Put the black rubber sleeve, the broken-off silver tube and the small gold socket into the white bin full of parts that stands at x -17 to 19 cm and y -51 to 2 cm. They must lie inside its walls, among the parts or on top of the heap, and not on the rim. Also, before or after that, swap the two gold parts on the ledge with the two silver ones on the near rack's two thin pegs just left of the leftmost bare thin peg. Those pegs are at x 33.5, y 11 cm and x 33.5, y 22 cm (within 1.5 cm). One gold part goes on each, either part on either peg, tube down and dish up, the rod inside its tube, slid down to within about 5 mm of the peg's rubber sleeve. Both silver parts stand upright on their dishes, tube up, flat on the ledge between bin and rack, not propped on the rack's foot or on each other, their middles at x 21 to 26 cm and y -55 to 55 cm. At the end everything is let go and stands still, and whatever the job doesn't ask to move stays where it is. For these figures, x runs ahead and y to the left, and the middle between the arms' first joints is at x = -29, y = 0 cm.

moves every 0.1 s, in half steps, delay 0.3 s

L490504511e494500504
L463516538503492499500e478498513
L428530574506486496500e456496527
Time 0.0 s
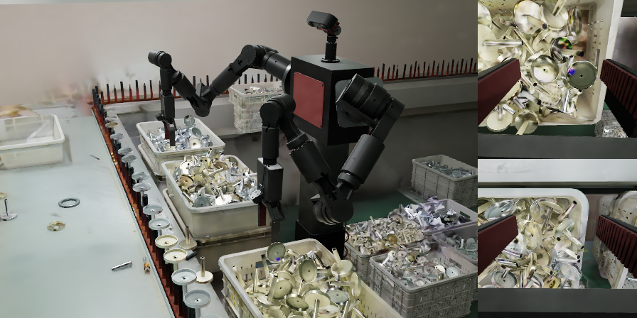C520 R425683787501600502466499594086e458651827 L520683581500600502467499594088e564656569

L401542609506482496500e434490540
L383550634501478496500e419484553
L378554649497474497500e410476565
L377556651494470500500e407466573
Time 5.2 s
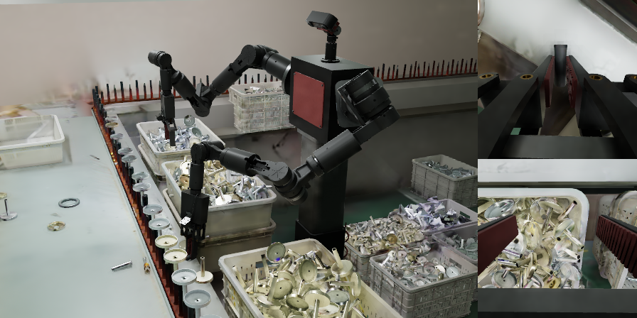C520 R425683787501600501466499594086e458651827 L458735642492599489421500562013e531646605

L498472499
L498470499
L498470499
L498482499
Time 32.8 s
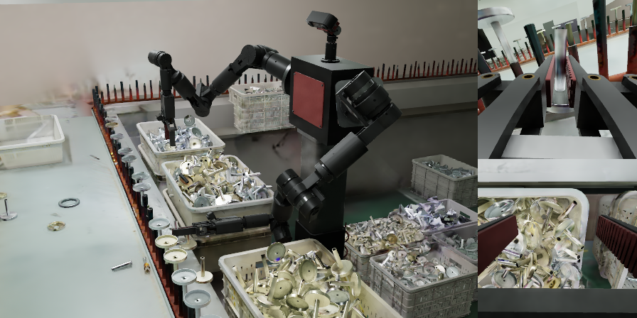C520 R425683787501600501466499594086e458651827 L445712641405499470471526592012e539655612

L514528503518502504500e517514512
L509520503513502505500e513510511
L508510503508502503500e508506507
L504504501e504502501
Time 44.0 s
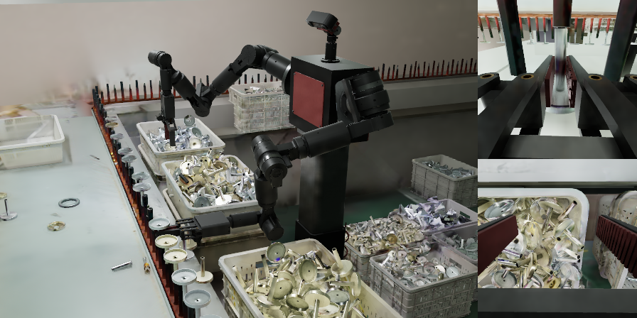C520 R425683787501600501466499594086e458651827 L434698615406500465535501406013e517627610

L501476503
L501470503
L500470500
L500470500
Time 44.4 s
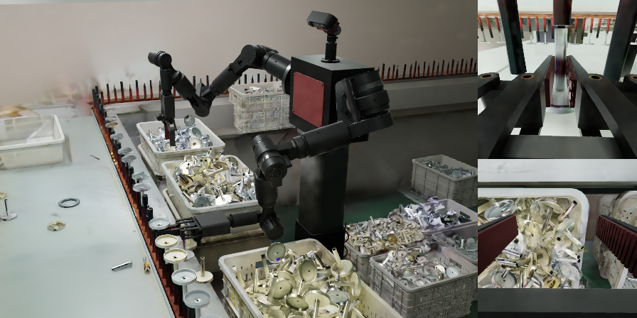C520 R425683787501600501466499594086e458651827 L434696615406500466534501406013e517626609

L500478500
L500480500
L502478501
L511480504513500505500
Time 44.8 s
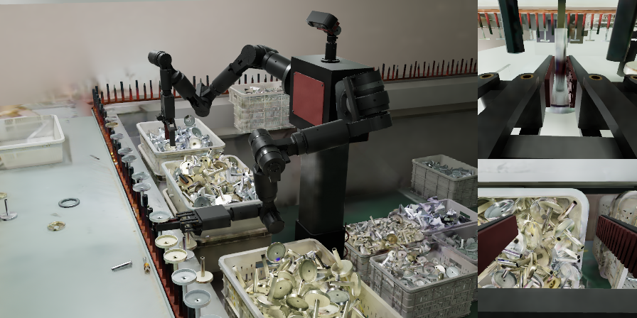C520 R425683787501600501466499594086e458651827 L435691615406500465535501406013e515622608

L518482509528500510500
L515488505521500508500
L515490505521500508500
L518486509530500511500
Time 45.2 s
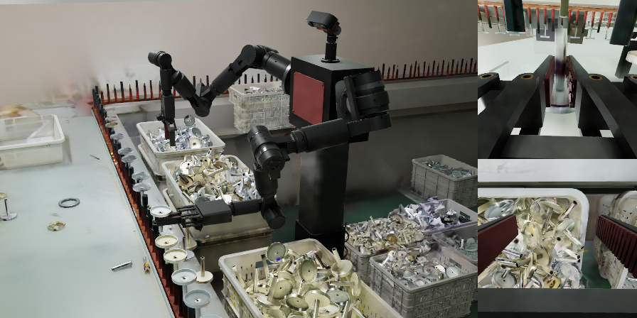C520 R425683787501600501466499594086e458651827 L436686616406499466534508406013e515619606

L515492505521500508500
L517492506521500508500
L520486509528500510500
L515490505521500506500
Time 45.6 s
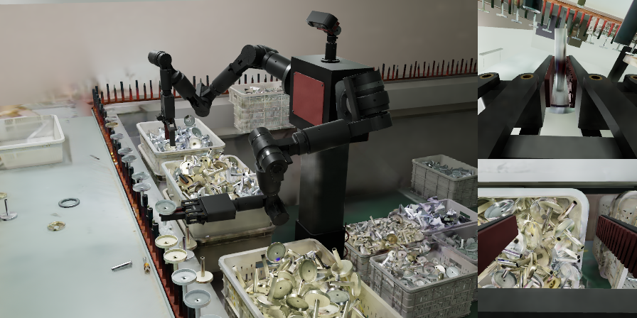C520 R425683787501600501466499594086e458651827 L439684617406499466533527410013e516620603

L515490505523500506500
L520486509530500511500
L515490505521500508500
L506498500551500518500
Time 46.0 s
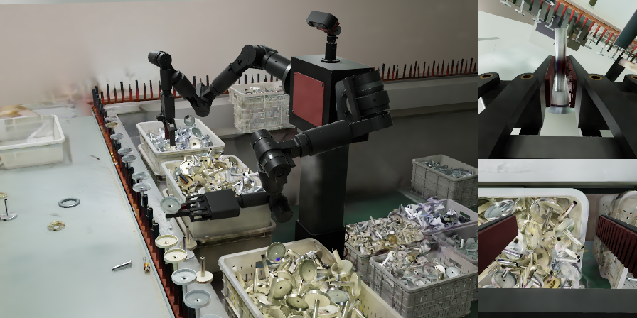C520 R425683787501600501466499594086e458651827 L442681619406500466530545416013e517621600

L503500499590500533500
L503502497598498536500
L501502496598498536500
L501504496598500536500
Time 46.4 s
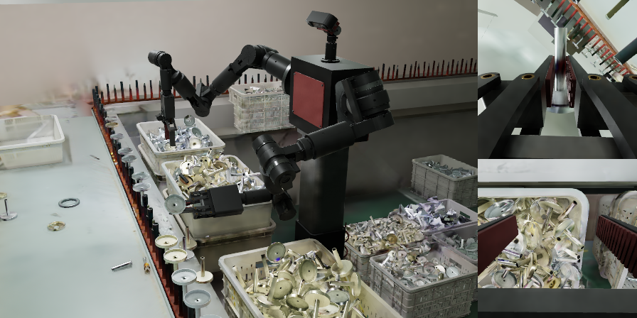C520 R425683787501600501466499594086e458651827 L445680620406500466522576438012e520624596

L501504496598500534500
L501504496598500534500
L501502496598500536500
L503502497553500519500
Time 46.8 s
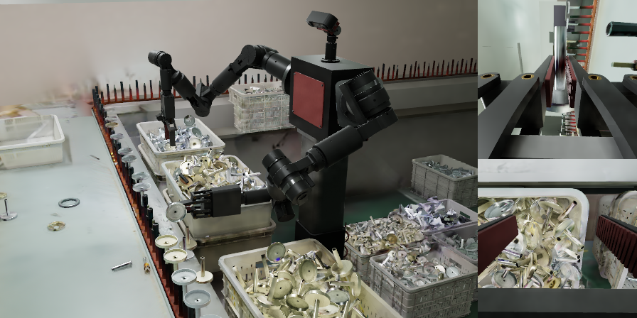C520 R425683787501600501466499594086e458651827 L445680620406499466495599511013e527632588

L503502497508498503500
hold
hold
hold
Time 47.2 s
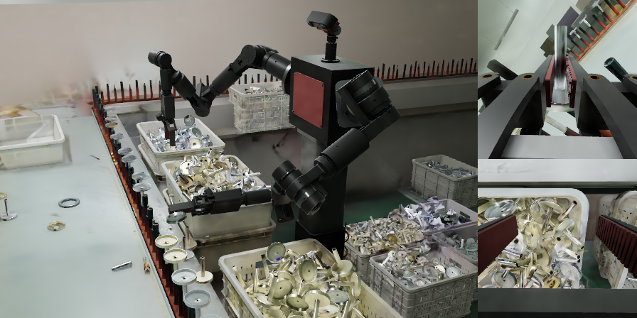C520 R425683787501600501466499594086e458651827 L445680620406500466478577560012e533638584

hold
L500516500503500499500e501506504
L506552502509496499500e503520522
L513592505517492500500e506540549
L521618512523490502500e512554566
L529624515524490504500e519560577
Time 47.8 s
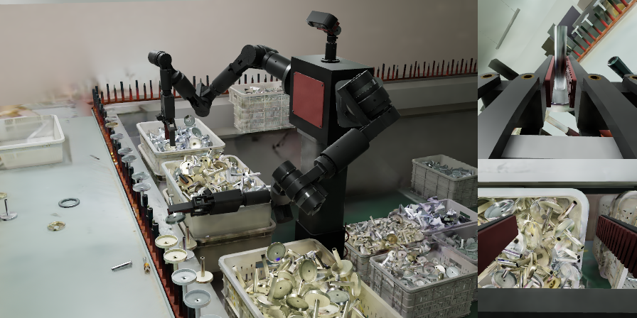C520 R425683787501600501466499594086e458651827 L445683618407500464476575561012e534640587

L534614519525488507500e526558582
L536594519525488507500e528550576
L532568518519492507500e524538562
L520538514511496506500e517522540
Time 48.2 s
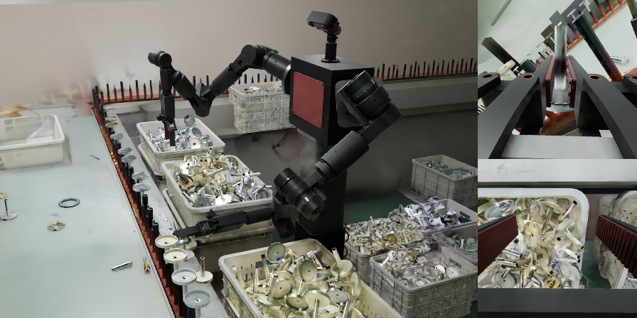C520 R425683787501600501466499594086e458651827 L450708620410504456468561572012e536650599

L508514507e508510518
L502504501
hold
hold
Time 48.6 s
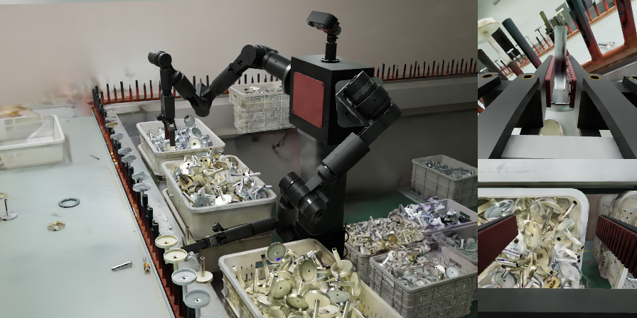C520 R425683787501600501466499594086e458651827 L454717623412505453462552577012e540656609

hold
L500502500504498501500e501502504
L501508503514498509500e507508511
L503514503524496515500e514514520
L504520501533494521500e520520527
L504520501537494526500e525522530
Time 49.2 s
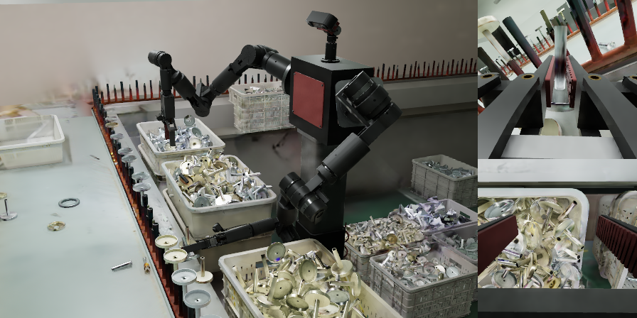C520 R425683787501600501466499594086e458651827 L454718623412504453460547579012e541657611

L506520502535496526500e526522533
L508516503534496523500e524518528
L506512502527496518500e521514525
L504508501515498512500e513510517
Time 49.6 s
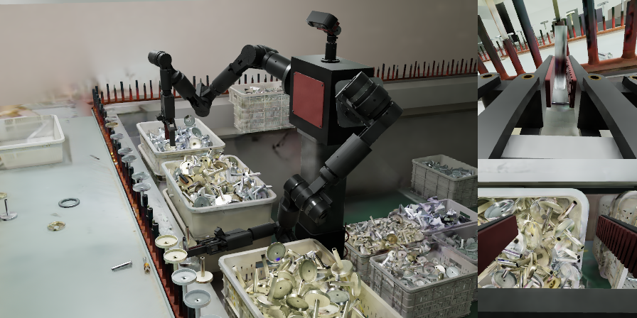C520 R425683787501600501466499594086e458651827 L455722623413501451451516586012e545661616

L504504501505500504500e505504508
hold
hold
hold
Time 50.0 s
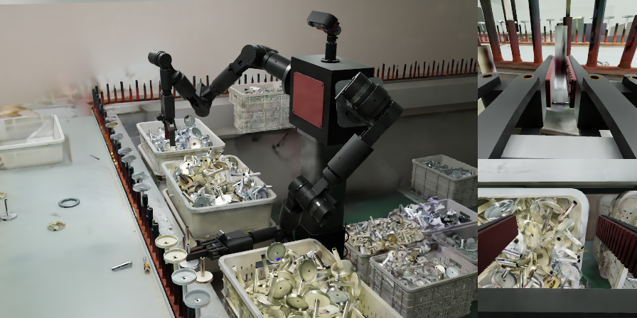C520 R425683787501600501466499594086e458651827 L456724623414499449449501586012e548663619

hold
L499510502
L499520502
L499522502
L501514503
L501510503
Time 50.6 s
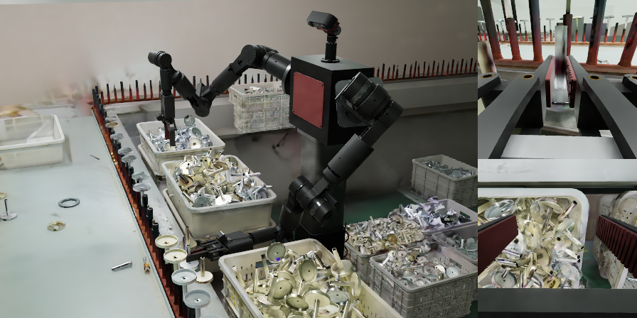C520 R425683787501600501466499594086e458651827 L456726623414499450450500586012e549664621

L499510502e522512510
L500508500502500501523e517510506
L503506499502500501523
L500502500500500500518
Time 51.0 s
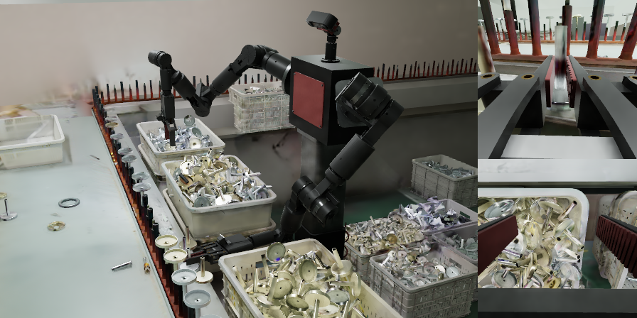C520 R425683787501600501466499594086e458651827 L455727624413498450450500587012e552665624

L500500500500500500505
hold
hold
hold
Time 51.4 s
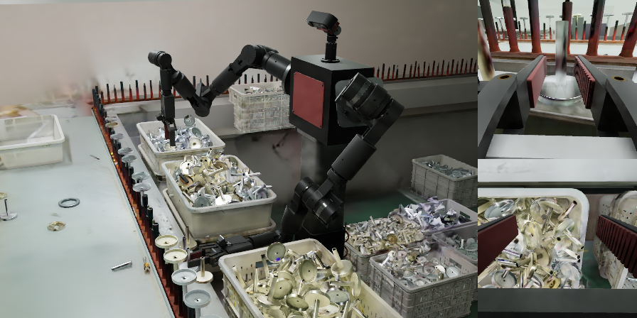C520 R425683787501600501466499594086e458651827 L455729623414499450450500586034e554666624

L509492505500500500514
L516484510500500500514
L516482510500500500510
L518482509
L518480509
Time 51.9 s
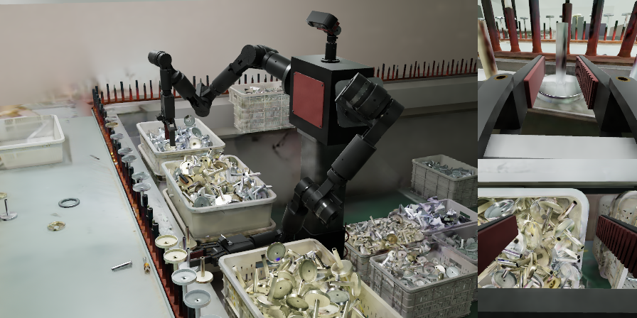C520 R425683787501600501466499594086e458651827 L458728626413500450450499587045e553666623

L512484507
L505492504
Le508504496
Le510506497
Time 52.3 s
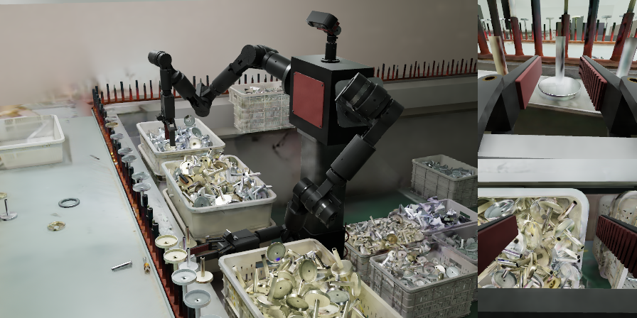C520 R425683787501600501466499594086e458651827 L462725627414500450450499586046e552666621

hold
hold
hold
hold
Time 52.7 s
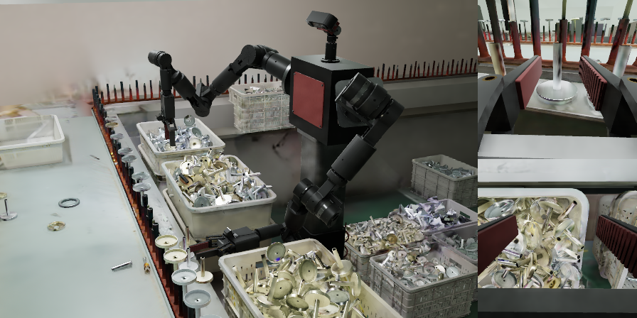C520 R425683787501600501466499594086e458651827 L461723628413500450450499587046e552666620

L497498497501498498500e498500499
L491492490500492494500e491494501
L480484484500484489500e480488501
L471474481501478485500e471482502
L466466481505476481500e465476498
L463460484507476475500e460472492
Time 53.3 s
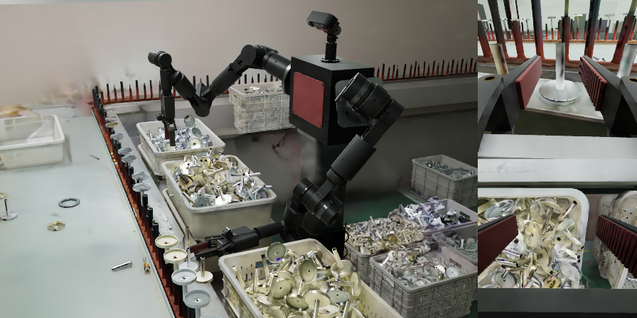C520 R425683787501600501466499594086e458651827 L460723626416502446446502584046e551665619

L458454493511478470500e458468493
L456450503517482470500e457466495
L457444512520486469500e457464495
L460442522522492470500e459464496
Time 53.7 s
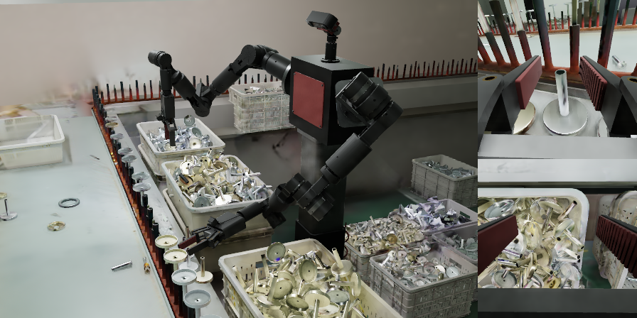C520 R425683787501600501466499594086e458651827 L453716622428517433434512574046e544660619

L461436531525498473500e463464495
L464436534524504475500e468468495
L468438535522506480500e473472499
L474446531520506486500e479476499
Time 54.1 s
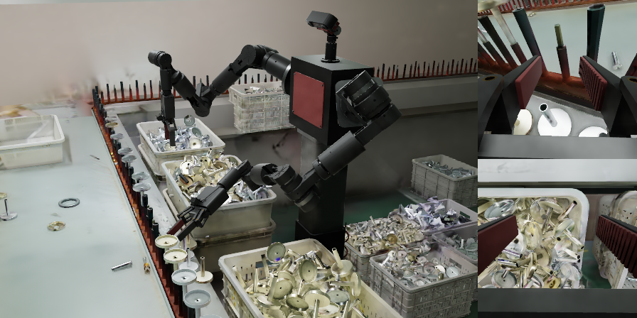C520 R425683787501600501466499594086e458651827 L445705626440543432433520571046e536653618

L480458525515506488500e484482498
L488474515508504495500e490490498
L495488507e496498499
hold
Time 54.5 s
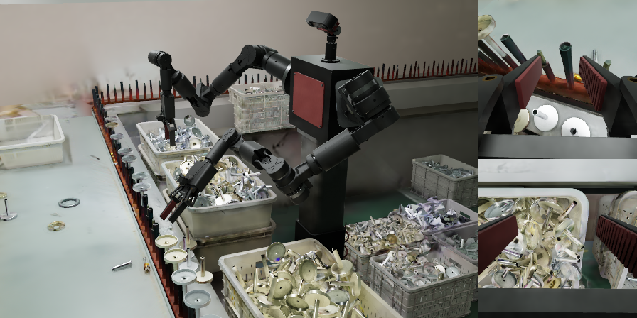C520 R425683787501600501466499594086e458651827 L439694632445560442439519577046e530647617

hold
hold
hold
L498506495502502494500e499498491
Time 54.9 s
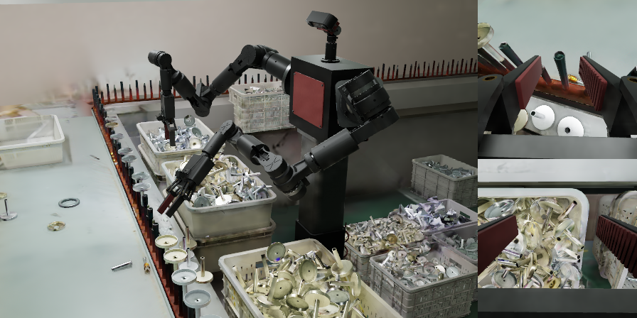C520 R425683787501600501466499594086e458651827 L438690633445562444440517578046e529646616

L489516483507508486500e495492473
L481526472515514478500e492486452
L473526464521518471500e490476435
L469514468527522472500e489470426
L464492476532526477500e493466419
L462472486535528487500e499466421
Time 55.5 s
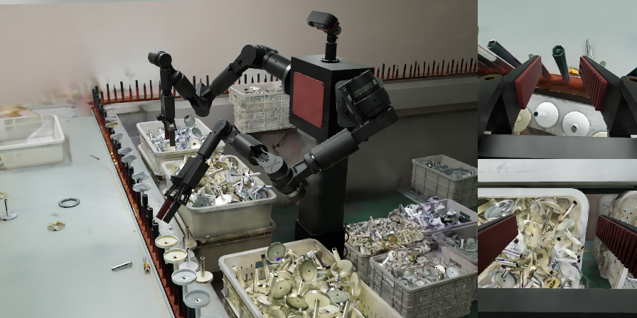C520 R425683787501600501466499594086e458651827 L436696630450573454450520585046e528644610

L463454495534526495500e503468429
L468450499526520499500e502474448
L479464499516510502500e503482469
L490484498506502502500e503494486
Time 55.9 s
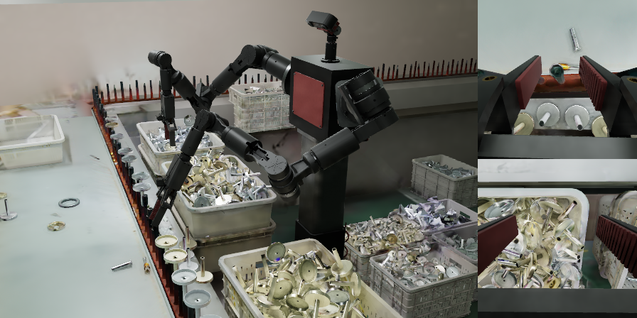C520 R425683787501600501466499594086e458651827 L428693628456588486475503597046e527637594

L499496497
hold
hold
hold
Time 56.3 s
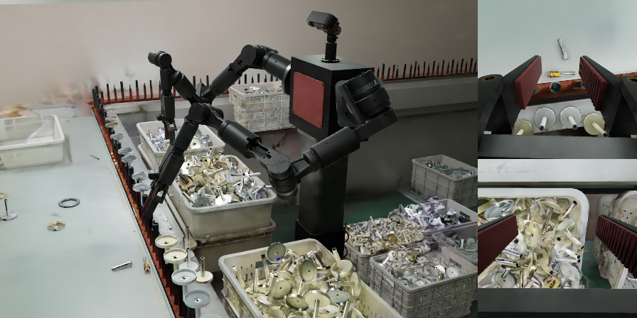C520 R425683787501600501466499594086e458651827 L425687627454588494479495598046e527634588

hold
L496504501e499500502
L483514505503500499500e497502509
L469530508e493502519
L460544511504500499500e490504528
L452556510e489504536
L448566509e486502544
L449572507503500499500e484500550
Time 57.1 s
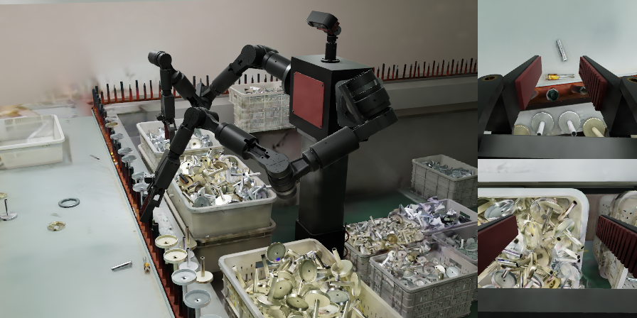C520 R425683787501600501466499594086e458651827 L421692628454589495479494598046e527635591

L452576502e485500552
L456578497498500499500e486500555
L465578491e486498555
L474572489496500499500e491500548
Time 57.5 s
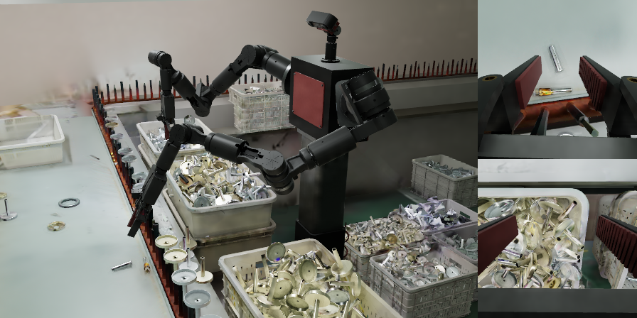C520 R425683787501600501466499594086e458651827 L409708629455589497480493598046e524635600

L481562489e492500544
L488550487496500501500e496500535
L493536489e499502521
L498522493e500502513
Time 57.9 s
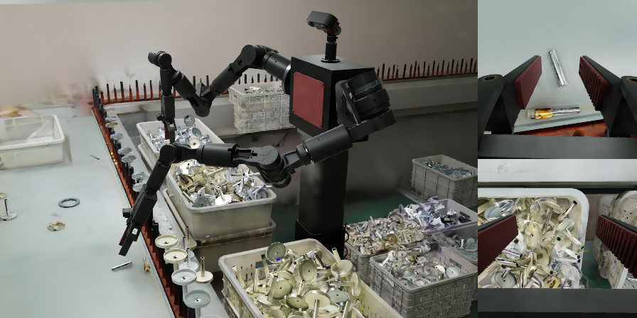C520 R425683787501600501466499594086e458651827 L403721627455589496480495598046e522635609

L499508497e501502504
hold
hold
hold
